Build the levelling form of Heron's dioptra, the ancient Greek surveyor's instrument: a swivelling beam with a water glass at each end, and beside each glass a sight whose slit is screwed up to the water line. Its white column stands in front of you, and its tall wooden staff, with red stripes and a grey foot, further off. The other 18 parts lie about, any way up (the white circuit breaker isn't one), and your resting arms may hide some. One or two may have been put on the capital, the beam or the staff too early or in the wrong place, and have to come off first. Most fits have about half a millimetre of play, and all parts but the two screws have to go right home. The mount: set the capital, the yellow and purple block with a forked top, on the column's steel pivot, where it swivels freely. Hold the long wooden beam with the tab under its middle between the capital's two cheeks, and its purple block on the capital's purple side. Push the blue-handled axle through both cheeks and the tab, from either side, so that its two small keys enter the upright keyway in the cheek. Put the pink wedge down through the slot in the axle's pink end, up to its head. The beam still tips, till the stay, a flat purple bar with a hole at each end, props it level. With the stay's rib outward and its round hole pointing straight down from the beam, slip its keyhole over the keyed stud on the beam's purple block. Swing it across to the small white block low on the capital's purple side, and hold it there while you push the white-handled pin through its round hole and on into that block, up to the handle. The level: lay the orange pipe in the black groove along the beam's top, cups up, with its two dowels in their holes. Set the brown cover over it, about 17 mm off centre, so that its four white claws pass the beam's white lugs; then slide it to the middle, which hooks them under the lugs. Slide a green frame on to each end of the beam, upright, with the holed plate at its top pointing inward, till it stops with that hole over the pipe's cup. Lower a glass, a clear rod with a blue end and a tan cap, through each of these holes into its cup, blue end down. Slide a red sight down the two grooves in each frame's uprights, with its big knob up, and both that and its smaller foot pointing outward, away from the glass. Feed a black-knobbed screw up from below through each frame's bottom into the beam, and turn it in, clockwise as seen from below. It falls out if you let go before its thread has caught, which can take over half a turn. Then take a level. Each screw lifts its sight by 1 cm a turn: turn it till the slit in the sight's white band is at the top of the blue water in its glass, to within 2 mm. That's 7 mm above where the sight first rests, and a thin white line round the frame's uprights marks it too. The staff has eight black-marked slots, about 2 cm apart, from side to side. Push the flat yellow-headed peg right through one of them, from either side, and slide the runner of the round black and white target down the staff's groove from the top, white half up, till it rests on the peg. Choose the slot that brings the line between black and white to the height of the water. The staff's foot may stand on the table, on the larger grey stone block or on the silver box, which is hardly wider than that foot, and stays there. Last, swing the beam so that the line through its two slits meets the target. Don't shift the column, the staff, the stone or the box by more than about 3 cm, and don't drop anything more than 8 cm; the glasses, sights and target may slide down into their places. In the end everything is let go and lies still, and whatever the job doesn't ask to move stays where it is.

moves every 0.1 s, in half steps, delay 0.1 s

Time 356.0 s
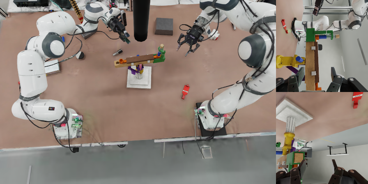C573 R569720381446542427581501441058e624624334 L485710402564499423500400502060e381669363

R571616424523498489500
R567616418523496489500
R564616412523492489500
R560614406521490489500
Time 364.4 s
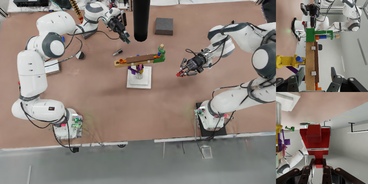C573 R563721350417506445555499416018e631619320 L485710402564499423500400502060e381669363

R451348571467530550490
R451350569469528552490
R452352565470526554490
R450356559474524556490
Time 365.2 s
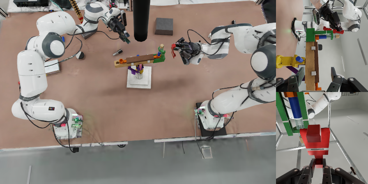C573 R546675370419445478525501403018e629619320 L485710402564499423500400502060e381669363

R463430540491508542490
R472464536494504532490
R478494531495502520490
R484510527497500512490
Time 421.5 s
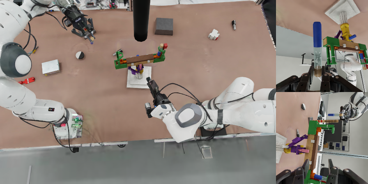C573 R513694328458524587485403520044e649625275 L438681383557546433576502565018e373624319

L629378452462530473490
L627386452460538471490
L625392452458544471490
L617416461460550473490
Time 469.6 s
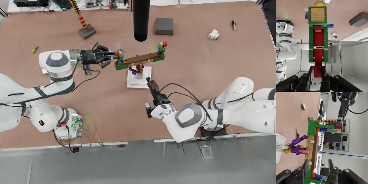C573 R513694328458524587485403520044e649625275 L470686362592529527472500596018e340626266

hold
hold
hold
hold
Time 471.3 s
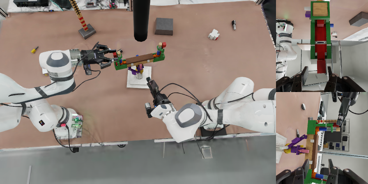C573 R513694328458524587485403520044e649625275 L470685362592529527472499596043e340626266

hold
hold
hold
hold
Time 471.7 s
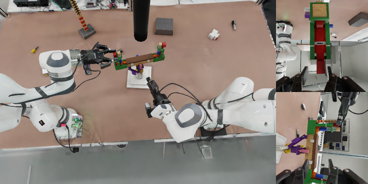C573 R513694328458524587485403520044e649625275 L470686362591530527472499596043e341626266

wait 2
L496492498498500500509
L494486496498500500509
L484470497502502500509
L476456496504502502500
L463448512514504507500
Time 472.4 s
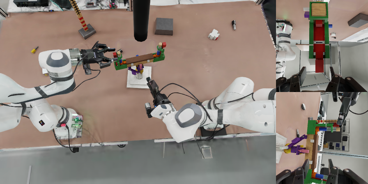C573 R513694328458524587485403520044e649625275 L470685363591531528471500596052e340626266

L452446525521504511500
L444460559535506520500
L438478586544508529500
L433500614554510538500
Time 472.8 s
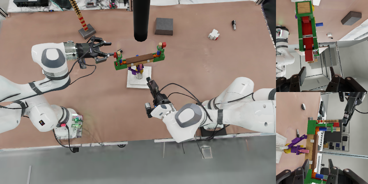C573 R513694328458524587485403520044e649625275 L464678369589535530473485595052e338627264

L431518634559512546500
L431538646561516552500
L430548652558516558500
L426556652552520559500
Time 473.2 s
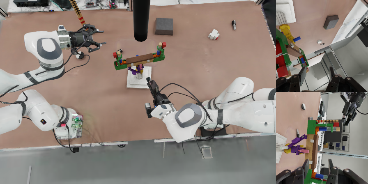C573 R513694328458524587485403520044e649625275 L452678387581543539483453587052e342625266

L418558647548520559500
L409562640544522559500
L403564632540526557500
L396566624536528556500
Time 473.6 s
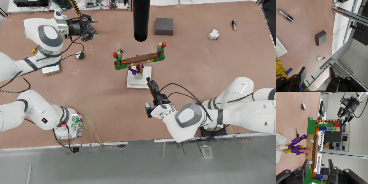C573 R513694328458524587485403520044e649625275 L439685408570554547506431572052e351620276

L390568615532530556500
L385570607528530556500
L379572600525530554500
L376574592521532553500
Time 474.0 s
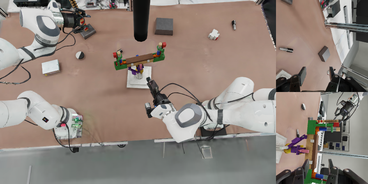C573 R513694328458524587485403520044e649625275 L422694425559563550533424556052e358618286

L370576586517534553500
L377574574513532549500
L384570565511530545500
L413556545506524534500
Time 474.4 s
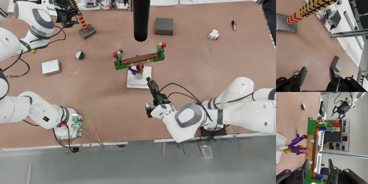C573 R513694328458524587485403520044e649625275 L403703438549571551557430543052e363618295

L436544530502520526500
L465530514501516516500
L480518505499514510500
L488514497497510508500
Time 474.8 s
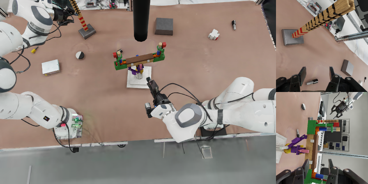C573 R513694328458524587485403520044e649625275 L395708444543575550567436537052e366619302

L488510495498510506500
L488510493498508506500
L488512493496508506500
L490510493496506504500
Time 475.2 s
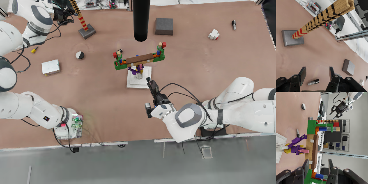C573 R513694328458524587485403520044e649625275 L394709444543575549569437536052e366619302

L492508497
L496504500
hold
hold
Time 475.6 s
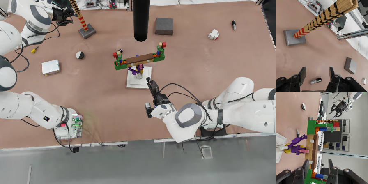C573 R513694328458524587485403520044e649625275 L393710443543577547570438535052e366619302

hold
hold
L494502502502502502500e502500502
L473510510503506510500e505502510
L443522520507512520500e511504523
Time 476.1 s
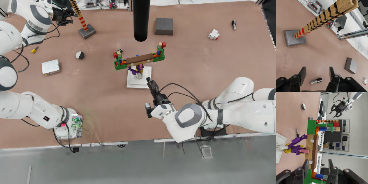C573 R513694328458524587485403520044e649625275 L392710443543577547571439535052e366619303

L406538532506518532500e515508541
L371554542505524542500e518514559
L339572546505530550500e515522577
L313590544500536556500e506530595
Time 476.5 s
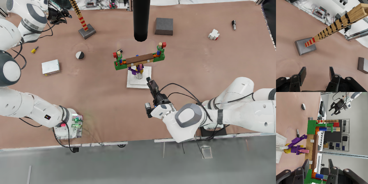C573 R513694328458524587485403520044e649625275 L377716447534582546584451525052e367620308

L291608535496542558500e489538606
L274624522490548555500e469548612
L263634505485552549500e445558613
L260640487481554543500e425564605
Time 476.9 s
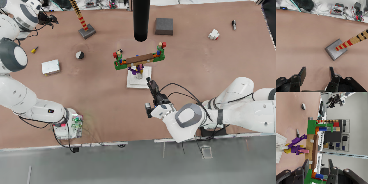C573 R513694328458524587485403520044e649625275 L342732449516591538598481505052e365625321

L267640471480554535500e408570592
L280636456480554527500e395574575
L299628445483552519500e390574557
L324618439485548511500e389572539
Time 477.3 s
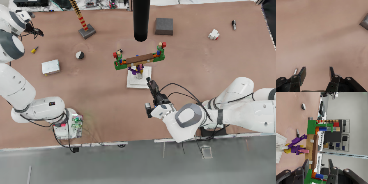C573 R513694328458524587485403520044e649625275 L303755441506597523598499478052e351635334

L350602438488542507500e398566524
L381584446490536503500e411556510
L414560462494528502500e430544503
L453536483498520500500e454530501
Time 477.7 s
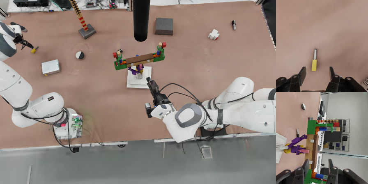C573 R513694328458524587485403520044e649625275 L277772427505599513591501458052e336645339

L486512503502512498500e478514501
L507498514502506498500
L515490519
L515490517
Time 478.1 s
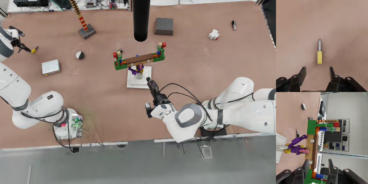C573 R513694328458524587485403520044e649625275 L271776424506599511588500453052e331648339

L513492515
L513494513
L511494511
L508496507
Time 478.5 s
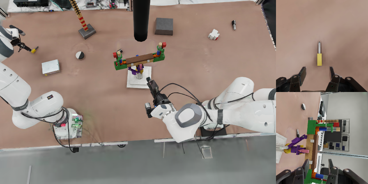C573 R513694328458524587485403520044e649625275 L272776426506599512588500452052e331648339

L504496502
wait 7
L502502500
L502506500
L502518502
L502530502
L502544504
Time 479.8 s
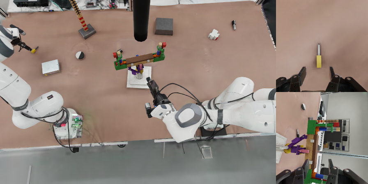C573 R513694328458524587485403520044e649625275 L273776427507599512587500452052e331648339

L502554506
L499556510
L497556514
L497550516
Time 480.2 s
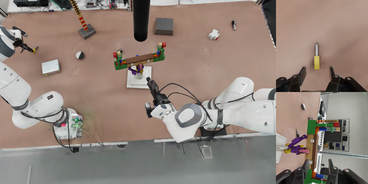C573 R513694328458524587485403520044e649625275 L274781426507599511587499451052e330650340

L495544518
L495538518
L493534518
L493528516
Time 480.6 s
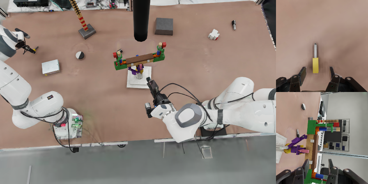C573 R513694328458524587485403520044e649625275 L275785426507599511587499451052e329653342

L493524516
L493520516
L495516514
L495516514
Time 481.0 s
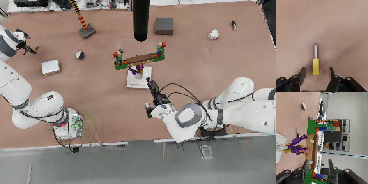C573 R513694328458524587485403520044e649625275 L275787426507599511587499451052e329654343

L495516514
L495516514
L495514512
L497510508
L498504506
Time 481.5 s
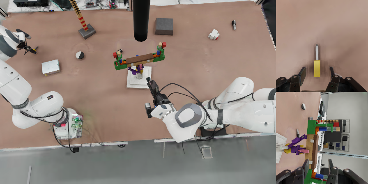C573 R513694328458524587485403520044e649625275 L274789427506599512587500451052e329655343

hold
hold
hold
hold
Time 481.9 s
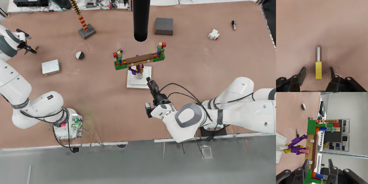C573 R513694328458524587485403520044e649625275 L274789428506599512588501452052e328656344

L502498496
L502498496
L502498496
L502498496
L502498496
L502498496
L502498496500500500460
L502498496500500500460
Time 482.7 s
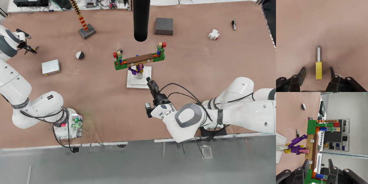C573 R513694328458524587485403520044e649625275 L274789428506599512588500452052e328656344

L502498496500500500460
L502498496500500500464
L502498496500500500479
L502498496500500500487
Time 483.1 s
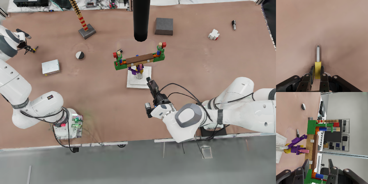C573 R513694328458524587485403520044e649625275 L274789429506599512588500452013e328656344

L502498496500500500488
L502498496500500500488
L502498496
L502498496
L502498496
hold
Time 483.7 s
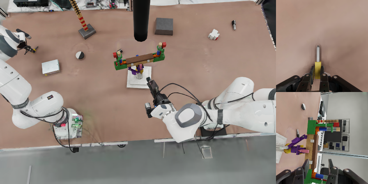C573 R513694328458524587485403520044e649625275 L274789428506599512588500452013e328656344

hold
hold
hold
hold
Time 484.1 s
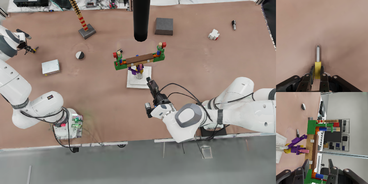C573 R513694328458524587485403520044e649625275 L274789428506599512588500452013e329655343

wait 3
L500494502
L500488502
L504468502498502502490
L512448503494502502490
L534428506485504509490
L554412509477506517490
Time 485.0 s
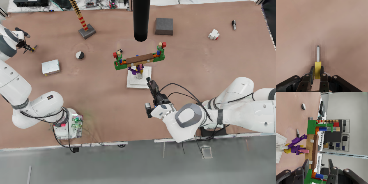C573 R513694328458525587485403520044e649625275 L274784429506599513588501452013e330653343

L579404515466506532490
L597400520461506544490
L609400525462506558490
L612400527466506566490
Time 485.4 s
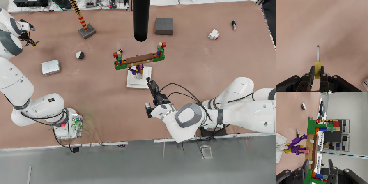C573 R513694328458525587485403520044e649625275 L287771434493600500584506447013e343646344

L608402527477508575490
L602400529487510579490
L596398530503512580490
L592396532515514581490
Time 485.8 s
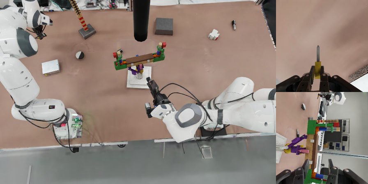C573 R513694328458525587485403520044e649625275 L308757440459591491574528439013e362641344

L590394532529518576490
L590392534537522573490
L588392534546528565490
L588392536552532559490
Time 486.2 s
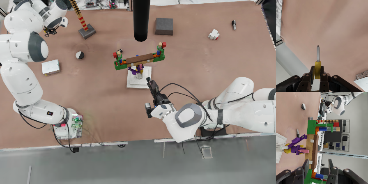C573 R513694328458525587485403520044e649625275 L325744447429570509551560438013e377636339

L586392538559538550490
L586392540563542542490
L586394540566546532490
L588394540567550524490
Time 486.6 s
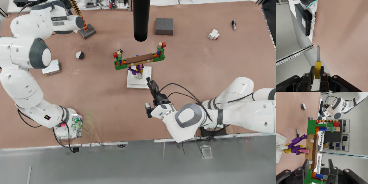C573 R513694328458525587485403520044e649625275 L340732452420544541521584450013e383632331

L588394540567554516490
L590392542565558510490
L590396542562556506490
L587400544556554502490
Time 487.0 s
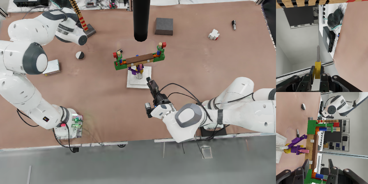C573 R513694328458525587485403520044e649625275 L354722458434521572503597475013e383628324

L579414545546544499490
L573426545538536498490
L559438542528526500490
L548448537522518501490
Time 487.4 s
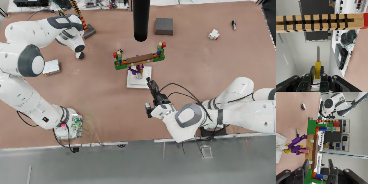C573 R513694328458525587485403520044e649625275 L363715462450508586501600492013e382626321

L536454530518512501490
L528456530516510501490
L524456530516508503490
L522456529516508503490
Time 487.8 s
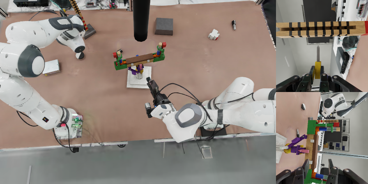C573 R513694328458525587485403520044e649625275 L366714462452506588502600494013e382626321

L522456529516508503490
L522458527516508503490
L520466525512508501490
L513480519508506501490
L505492512
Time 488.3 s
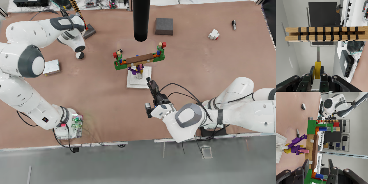C573 R513694328458525587485403520044e649625275 L368709465455501589501600499013e383626321

L498500506
L496504504
L496506502
L498506502
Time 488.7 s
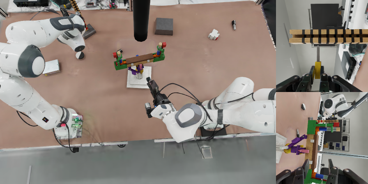C573 R513694328458525587485403520044e649625275 L369708466456500590501600501013e383626321

L500506502
L502506502
L502504502
hold
